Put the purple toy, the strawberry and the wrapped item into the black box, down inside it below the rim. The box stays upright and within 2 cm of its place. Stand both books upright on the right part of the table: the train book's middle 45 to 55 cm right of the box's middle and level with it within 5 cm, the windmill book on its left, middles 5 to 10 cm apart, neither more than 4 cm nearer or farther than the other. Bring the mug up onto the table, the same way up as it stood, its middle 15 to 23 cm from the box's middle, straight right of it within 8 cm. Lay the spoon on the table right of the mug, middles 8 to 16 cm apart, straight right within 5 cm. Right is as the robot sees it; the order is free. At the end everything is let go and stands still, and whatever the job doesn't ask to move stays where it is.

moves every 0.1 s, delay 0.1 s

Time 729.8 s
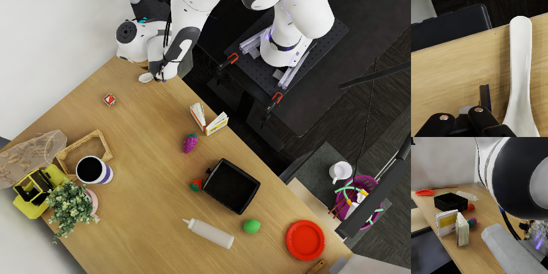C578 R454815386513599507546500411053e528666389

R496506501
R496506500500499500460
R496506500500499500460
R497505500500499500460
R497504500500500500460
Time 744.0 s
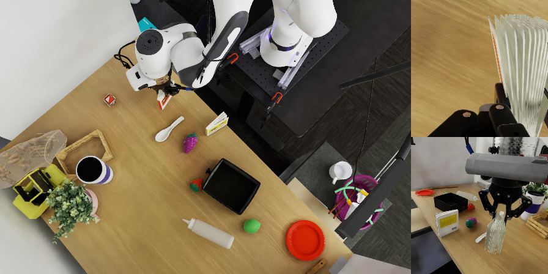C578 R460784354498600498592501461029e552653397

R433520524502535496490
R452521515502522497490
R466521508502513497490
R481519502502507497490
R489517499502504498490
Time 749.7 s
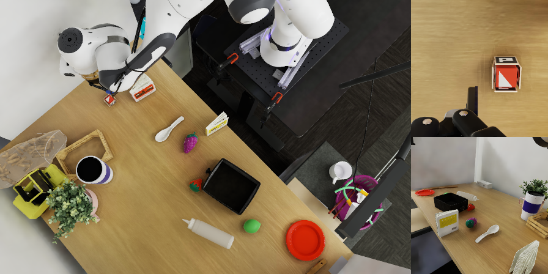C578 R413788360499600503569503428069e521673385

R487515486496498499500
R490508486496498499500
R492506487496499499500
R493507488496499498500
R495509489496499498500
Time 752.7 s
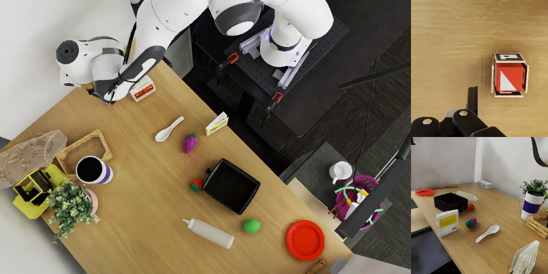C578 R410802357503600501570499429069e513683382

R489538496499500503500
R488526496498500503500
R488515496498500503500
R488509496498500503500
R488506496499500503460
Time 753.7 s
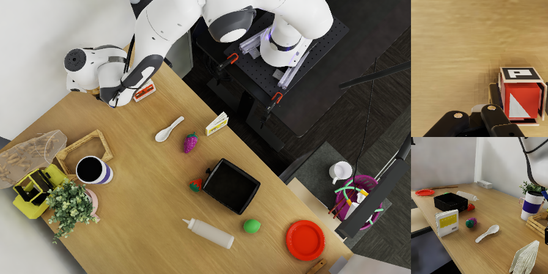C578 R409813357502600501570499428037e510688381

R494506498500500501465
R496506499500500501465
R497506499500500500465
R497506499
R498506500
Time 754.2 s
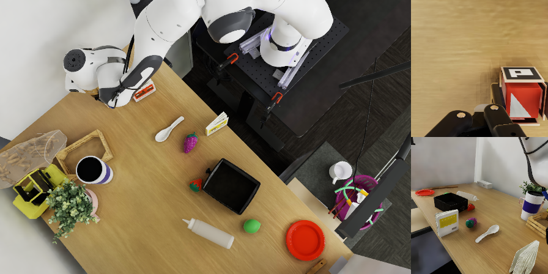C578 R408813356501600500570500429035e509689381

R499506500
R499506500
R503495501
R507484502
R513466498
R520448494
R542441481
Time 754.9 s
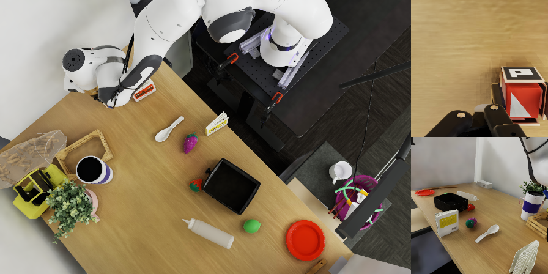C578 R406809355499600499570500429035e512686381

R566440470501499498490
R586451462502498498490
R598461460503498498490
R601471462504498498490
R599477465504498500490
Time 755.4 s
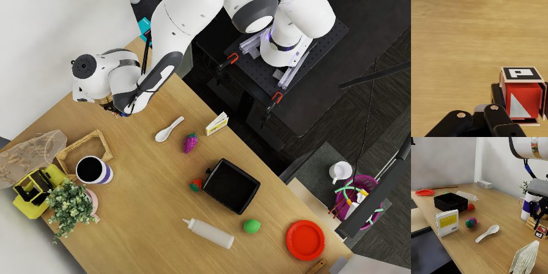C578 R428794337501600498573498432035e525673379

R595480467503498501490
R593482468503497501490
R591482469502497501490
R589482469502497502490
R587482469502498502490
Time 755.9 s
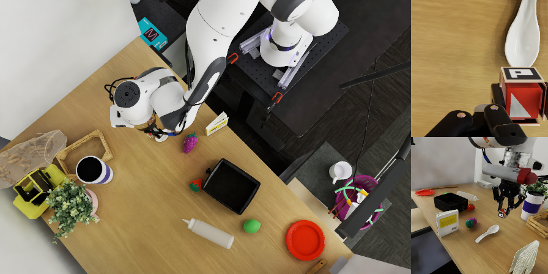C578 R459790317502600498577497437035e540663379

R586482469503498502490
R585483469503498502490
R583483469502498503490
R581487469502498503490
R580490469502497503490
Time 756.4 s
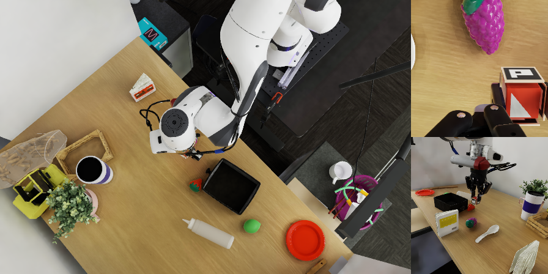C578 R490786298503600498581497441035e551659379

R573498473502498503490
R566506475502499503490
R550511485502500503490
R535514491502501503490
R522517496502501503490
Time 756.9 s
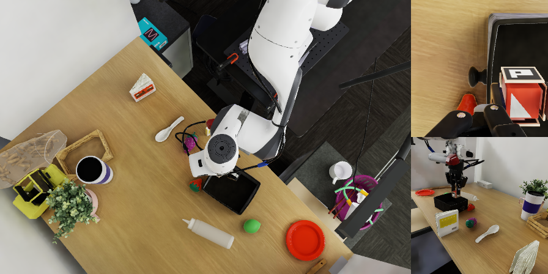C578 R515788285503600498583497444035e556658376

R515519499502502503490
R512522500503502503490
R511524500503502503490
R510525501502501503490
R508526501502501503490
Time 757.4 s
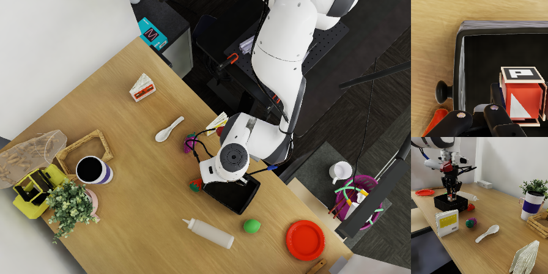C578 R521797282503600499583497444035e555661371

R505527503502501503490
R503527504502502503490
R501525505502502503490
R500522505502501503490
R499517505502501503490
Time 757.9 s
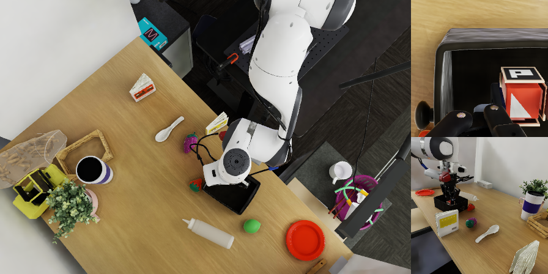C578 R522807281503600499583497444035e553665365

R499512505502501503490
R499508504502501503490
R498505504502501503490
R498502504502501503490
R498500504501501503490
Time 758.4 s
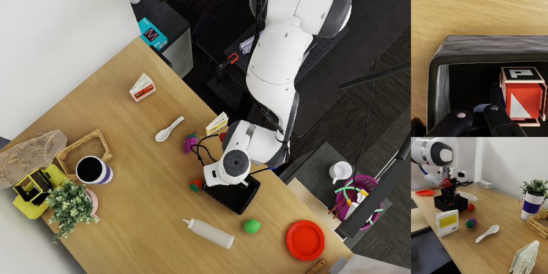C578 R522811282503600499583497444035e552667363

R498499504501501503490
R498498504502501503490
R498498505502501502490
R498498505502501502490
R499498505502501502514
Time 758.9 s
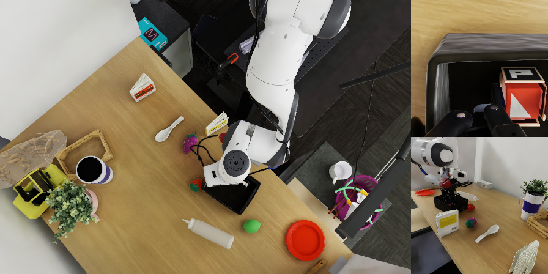C578 R522811281502600499583498444035e552667363

R499498505502501502514
R500498505502501501514
R501498504501501500508
R501497504
R500497504
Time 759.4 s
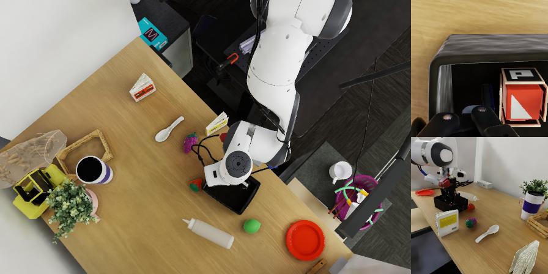C578 R522812282500600500582500443049e552667362

R501497503
R501497502
R501497502
R501498502
R501499502
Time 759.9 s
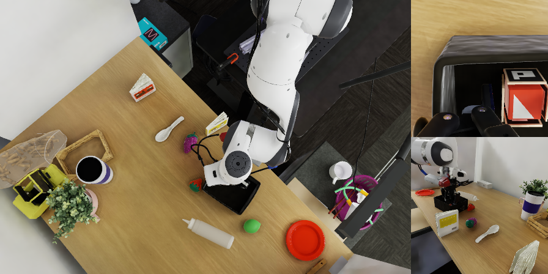C578 R522811282500600500582500443049e553667363

hold
hold
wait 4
R500489499
R500478499
R499456504
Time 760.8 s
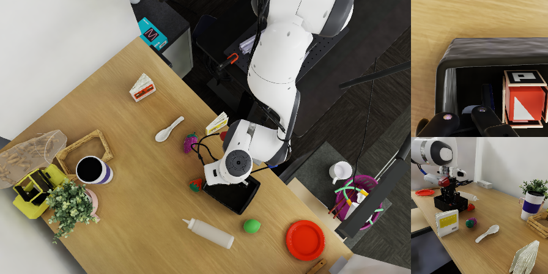C578 R521809283500600500582500443049e554665366

R499437510
R495428526500503500500
R492425542500507499500
R488439562500511499512
R484454576499514499512
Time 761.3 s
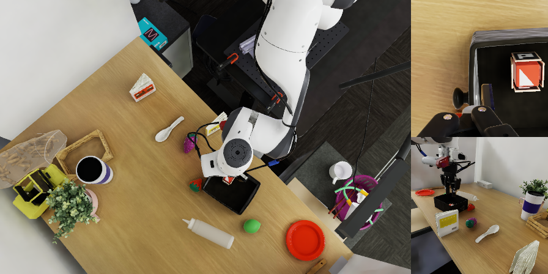C578 R518786291500600501578500437052e560656380

R482473585499516500509
R482486588499517500500
R486495577499514500500
R489499564499511500500
R492500543498506500500
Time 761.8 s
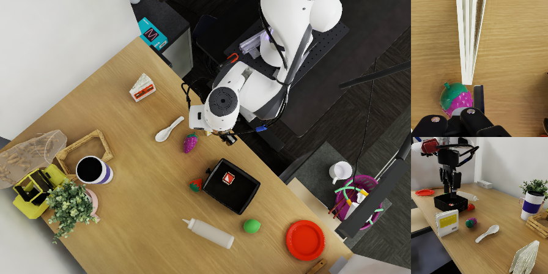C578 R511780319501600502565501424061e568650399

R493500528498503501500
R494499513
R495499503498499502500
R494498498498498502500
R494498496498498502500
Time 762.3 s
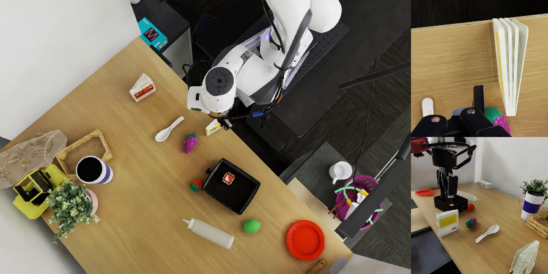C578 R510780329502600502560500420061e571650406

R493498496498498502500
R493498496498498502500
R494499497498498502500
R495499498
R497500500
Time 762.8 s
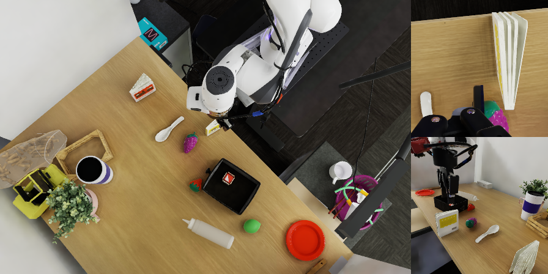C578 R509780328501600500561500421061e571650406

hold
hold
hold
hold
R499511500
R499522499
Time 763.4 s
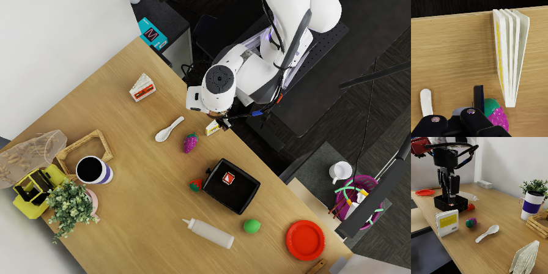C578 R509780328500600500562499421061e571650405

R500538499
R500550499
R499549498
R499544497
R498532496
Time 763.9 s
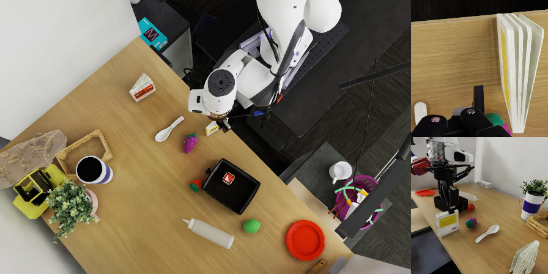C578 R509792329499600499562500421061e567650400

R498523496
R498514495
R499508495
R499505495501500499460
R499504495501500499460
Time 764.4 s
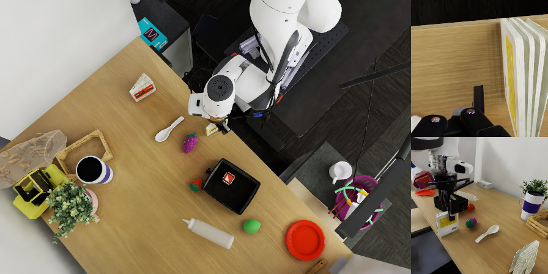C578 R509798329499600500562500421058e562651394

R499504495501500499460
R499504495501500499460
R499504495501500499461
R499503496501500499470
R500502497501500499479
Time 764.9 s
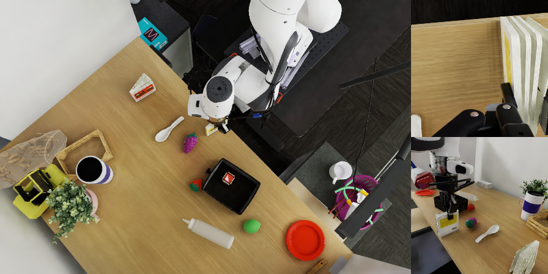C578 R509798329500600500562500421020e562652394

R501502499501500499481
R502502500501500499482
R503502501500500499482
R503502501
R503502501
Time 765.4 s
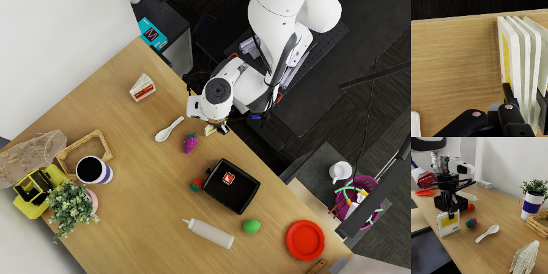C578 R508798328500600500562500422019e562652394

R503502501
R503502501
R504491501
R504480502
R503459503
R500439503
R482434508
R465437516498499501490
R442458527498498501490
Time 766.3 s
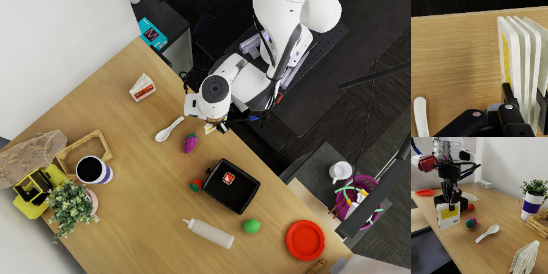C578 R505785328501600501563500422019e565651399

R425478535499496501490
R415497537500495501490
R412509536501494501490
R412518532502494501490
R413523528501494501490
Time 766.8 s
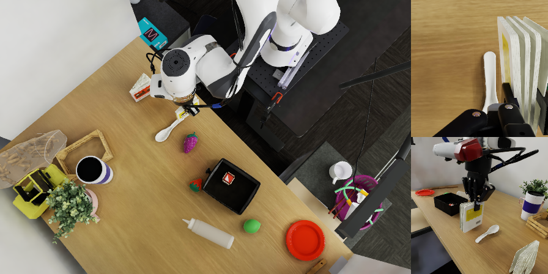C578 R477782342501600500567500426019e559652398

R424524520500496501490
R435525514499497501490
R453524507
R467522503
R480518499
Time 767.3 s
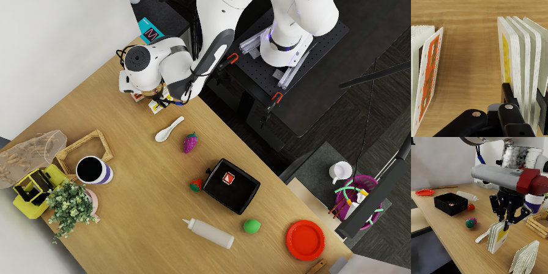C578 R456793349502600502571500429019e544658388

R487515498
R491510498498501502490
R493506498497501502490
R493502498497501502490
R494502498497501502490
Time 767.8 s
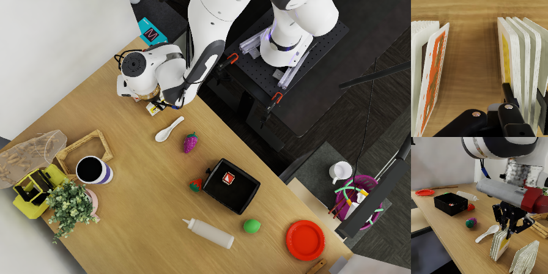C578 R455798349502600502571500429019e540661385

R494502498497501502490
R494502498498501502490
R494502498498501502490
R494502498498501502490
R494502498498501502490
R495502499498501502490
R495502499498501502525
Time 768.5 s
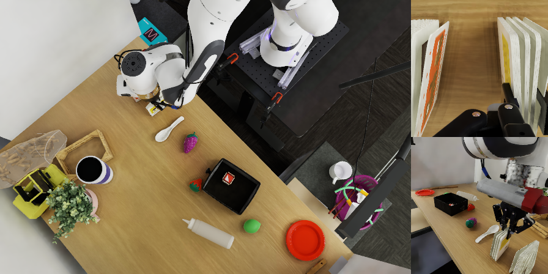C578 R455798349502600502571500429019e539661385

R495502499498501502525
R495502499498501502525
R496500499498501502517
R497496500498500501508
R499494500
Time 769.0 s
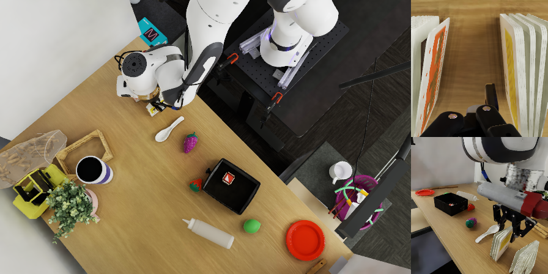C578 R453800348501600501570500429044e538662384

R500494500
R501494500
R502495499
R503496500
R503497500
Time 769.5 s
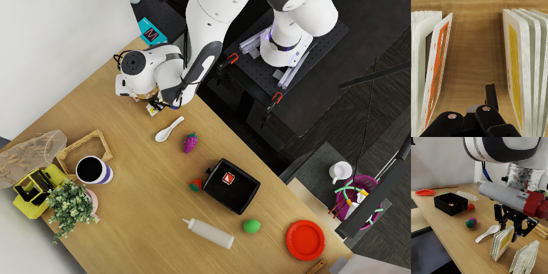C578 R452799348500600500571500429044e538661385

R504499501
R504500502
R504501502
R504500502
R503500502
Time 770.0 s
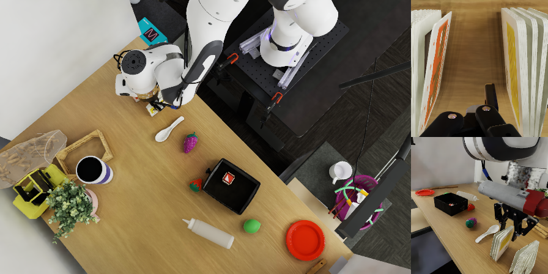C578 R453799348500600500571500429044e539661385

R502499501
hold
hold
hold
hold
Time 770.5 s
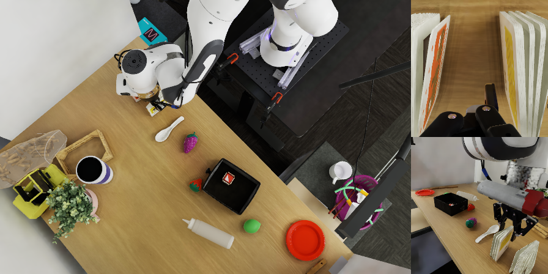C578 R453799348501600500571500429044e539661385

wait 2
R499490500
R499479500
R502458496
R505441493
R517444482501497501500
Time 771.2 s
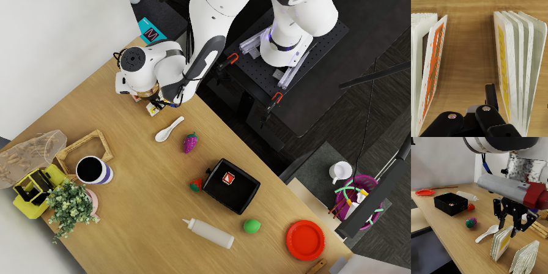C578 R454793348502600499571498429044e542659387

R528454471502494502500
R543483458503489502534
R553509449503485502534
R558528446503482502531
R556536446503481503522
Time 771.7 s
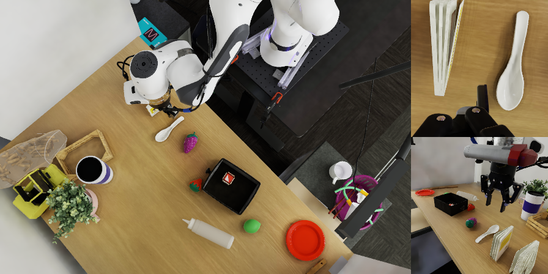C578 R471782331504600498582496442064e552654391

R545534453502484504514
R534531460501488504505
R520525471501493504500
R510520479501497504500
R501514487501500504500
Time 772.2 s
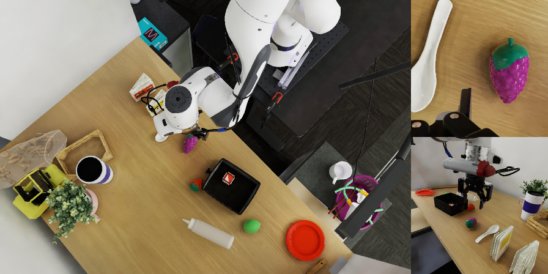C578 R488791317504600499590497457078e553655386

R496510491501501504500
R493507494501501504500
R493506495501501504500
R493506495501502504500
R493506494501502503500
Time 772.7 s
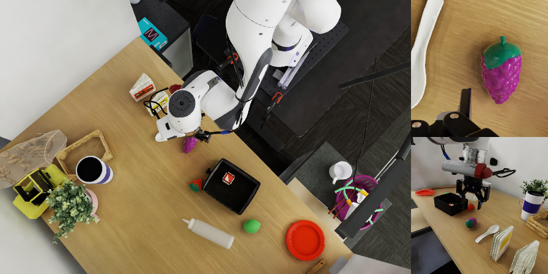C578 R488791316503600500591497458078e553656385

R495506495501502503500
R496505496
R496503497
R496501498
R496499499
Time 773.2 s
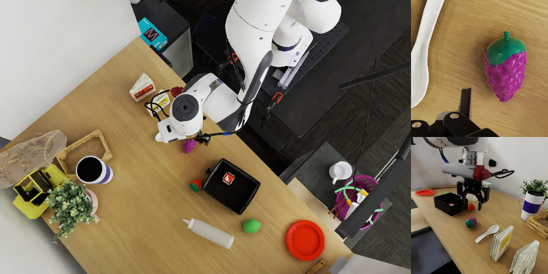C578 R487793315500600501590500456078e552656384

R498498500
hold
hold
R502499501
R502500501
R501500502
R501500502
R501500502
R501500501
R501500501
R501500501
R501499501
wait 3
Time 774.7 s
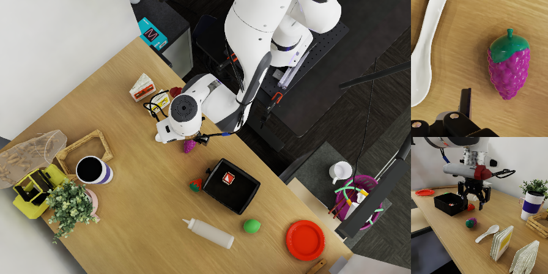C578 R486793315500600501590500456078e551657382

hold
R499511499
R498523498499499500500
R498542498
R497557497
R498557497
R499550497
R499535496
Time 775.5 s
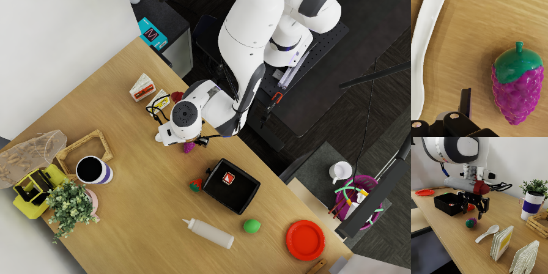C578 R487808316500600503590501456078e546661376

R498523494497498500500
R497512492497499500500
R497506492497499500500
R497503492497499500460
R498503493497499500460
